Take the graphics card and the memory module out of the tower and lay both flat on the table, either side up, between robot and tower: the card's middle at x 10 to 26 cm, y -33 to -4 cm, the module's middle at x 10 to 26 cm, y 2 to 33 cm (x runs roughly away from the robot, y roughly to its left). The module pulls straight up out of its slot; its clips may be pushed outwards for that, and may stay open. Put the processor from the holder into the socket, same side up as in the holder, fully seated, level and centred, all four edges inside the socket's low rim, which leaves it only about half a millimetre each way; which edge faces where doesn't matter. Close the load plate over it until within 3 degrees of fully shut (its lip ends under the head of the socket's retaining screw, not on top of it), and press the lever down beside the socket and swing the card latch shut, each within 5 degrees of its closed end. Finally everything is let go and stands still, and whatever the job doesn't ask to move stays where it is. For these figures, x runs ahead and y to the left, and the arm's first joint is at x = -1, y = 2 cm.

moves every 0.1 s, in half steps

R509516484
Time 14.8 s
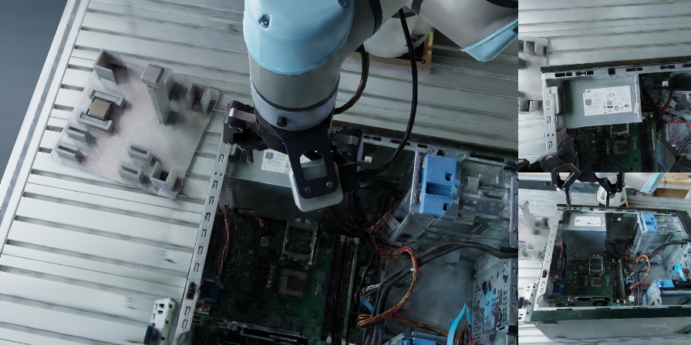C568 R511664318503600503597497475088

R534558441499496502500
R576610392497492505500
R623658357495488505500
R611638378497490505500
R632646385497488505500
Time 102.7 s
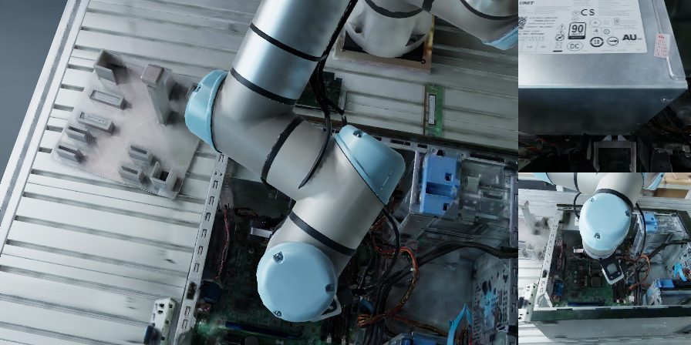C568 R518712314509589545598499482054

hold
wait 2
R500500498500500500483
R500500498500500500483
R500500498500500500483
hold
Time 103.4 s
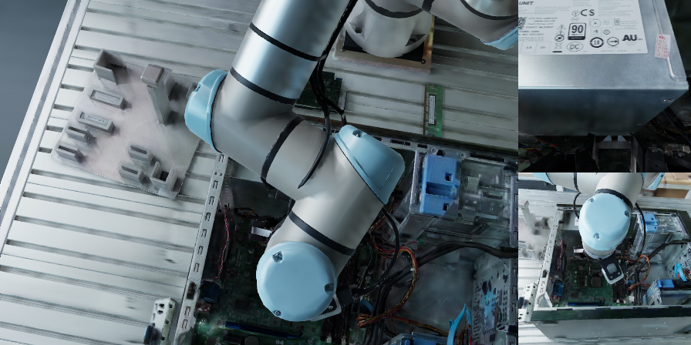C568 R518712314509589545598499482044

R500500498500500500492
R500500498500500500492
R500500498500500500492
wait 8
R499494496494500501490
R498486492486500503490
R497480488481500505490
R496476484477500505490
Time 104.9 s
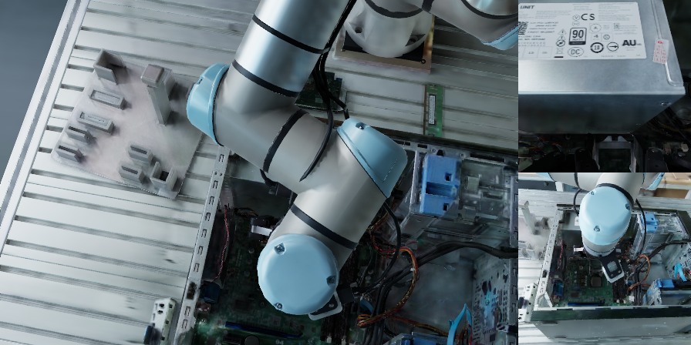C568 R517711313508591541598499482045

R496476482475500506490
R495476481474500504490
R497476478474500504490
R497478476474500504490
R497478476474500504490
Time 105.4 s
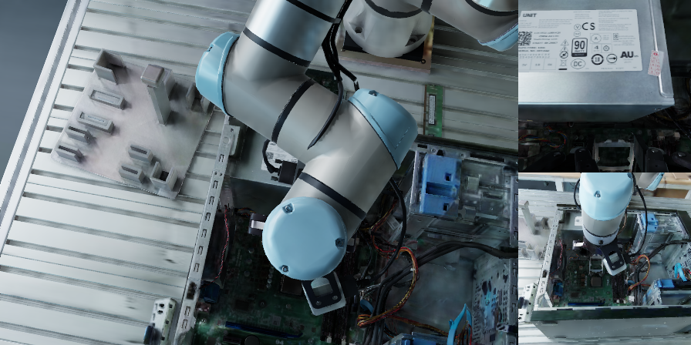C568 R517707310506595529598499482045

R496480474475500506490
R496482474475500506490
R496484472473500506490
R496486472472500504490
R495486470472500504490
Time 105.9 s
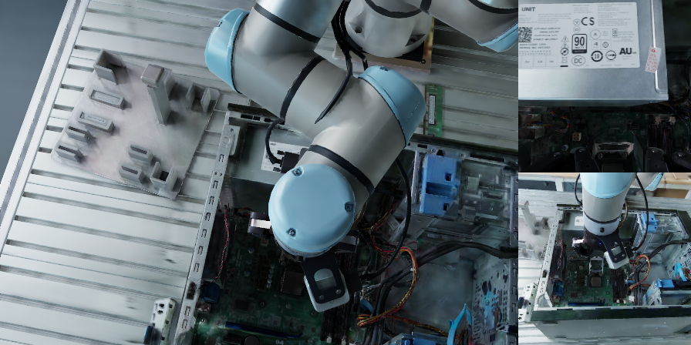C568 R516705306503599516598500482045

R495490477490500500490
R495492481506500499490
R496496484521500495490
R496496482534500494490
R496498482539500493490
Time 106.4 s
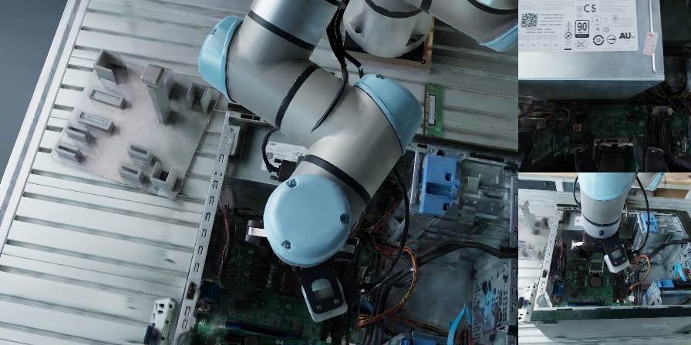C568 R516704304504598520598499482044

R495498481541500492490
R495500479541500492490
R495502479537500493490
R496504474522500497490
R496506472506500501490
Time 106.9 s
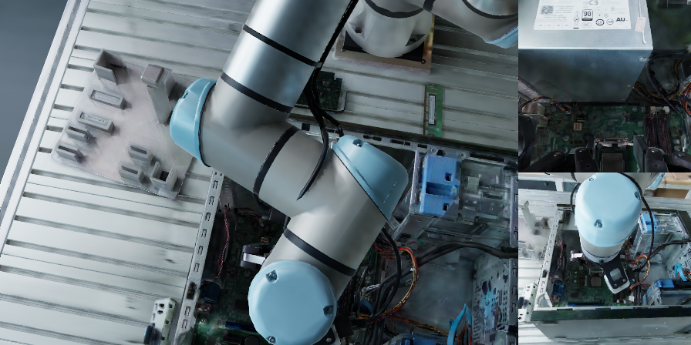C568 R515704300508592538598499482044

R495508468491500504490
R495510468481500505490
R495512468473500506490
R495514470468500505490
R496516472466500506490
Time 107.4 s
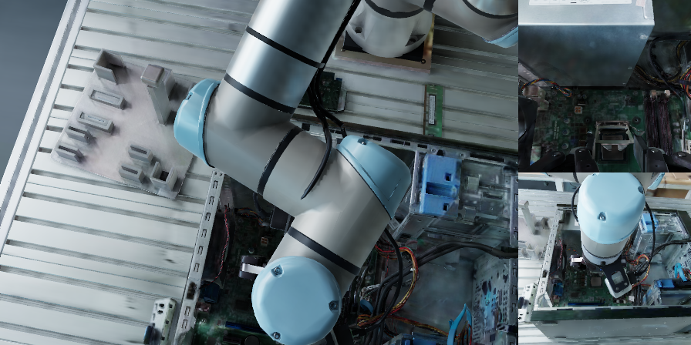C568 R514705295505596528598500482045

R494518475464500506490
R495520477468500505490
R495520479472500504490
R496516484482500502490
R497518488484500502490
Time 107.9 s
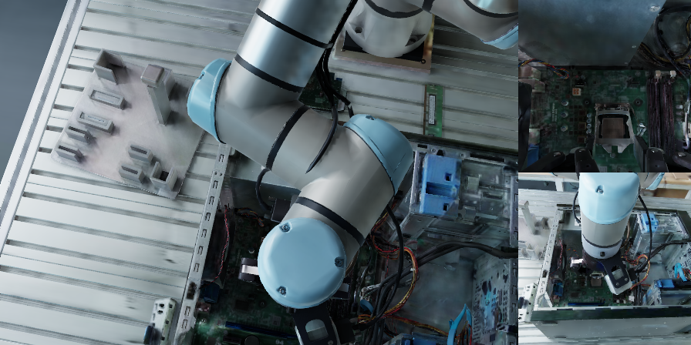C568 R514707292503599514598500482045

R498518490486500503490
R498518490488500503490
R498518492488500503490
R499518494490500502490
R499516494490500500490
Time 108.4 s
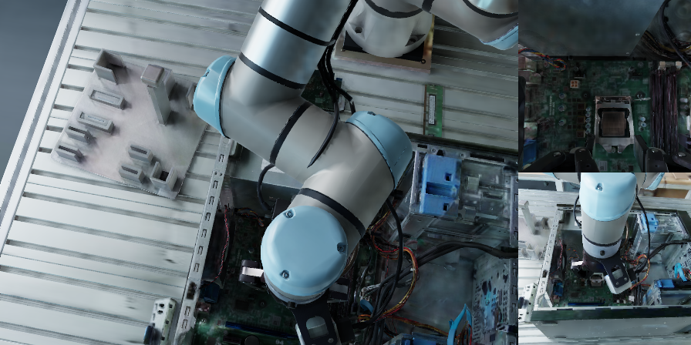C568 R513710290501600507598500482045

R499514494490500500490
R499514494492500500490
R499514494492500502490
R499512496494500501490
R499512496
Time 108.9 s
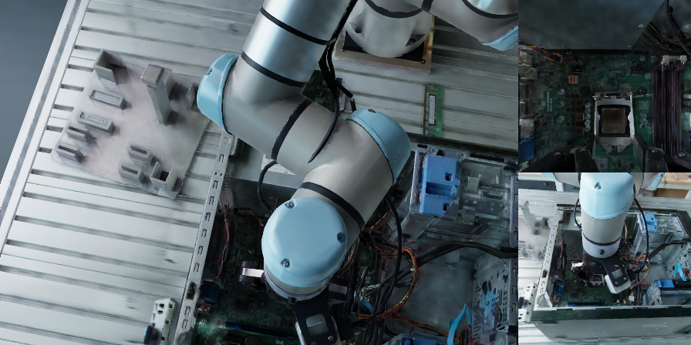C568 R513711289501600502598500482044

R500512498496500501490
R500512498
R500512500496500501490
R500512500
R500512500
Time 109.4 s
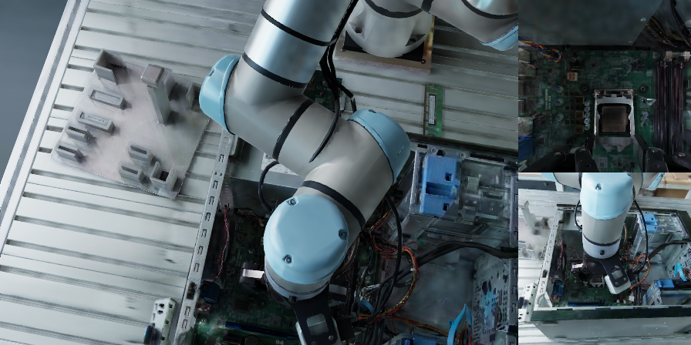C568 R513712288500600500598500483044

R500512500
R500512500
R500512500
R500512500
R500512500
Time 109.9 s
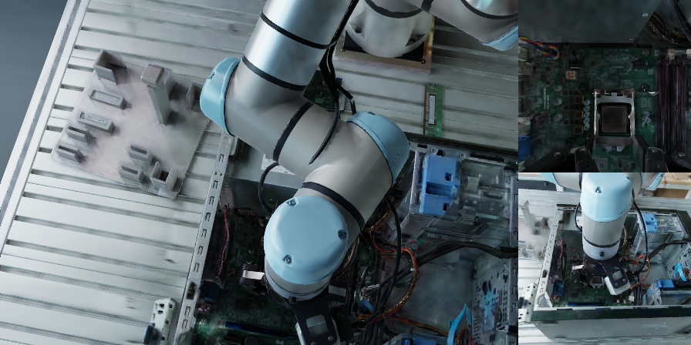C568 R513714288500600500598500483044

R500510500
R500508502
R500506502
R500504502
R500504502
R500504502
R500504502
R500504502
R500504502
R500504502
R500504502
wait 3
R500504502
R501504504
R501504504
R501502504
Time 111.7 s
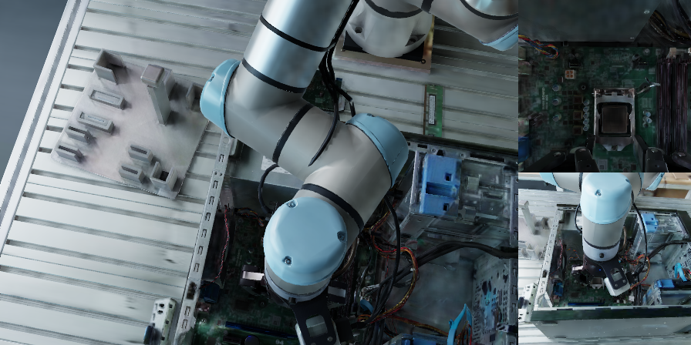C568 R513714288500600500598500483044

R501502506
R501502506
R501502504
hold
hold
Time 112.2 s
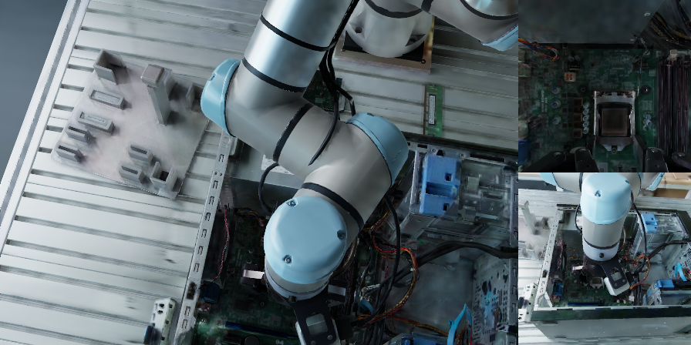C568 R513715288500600500598500482044

hold
hold
R500498500500500500514
R500500500500500500508
R500500500500500500508
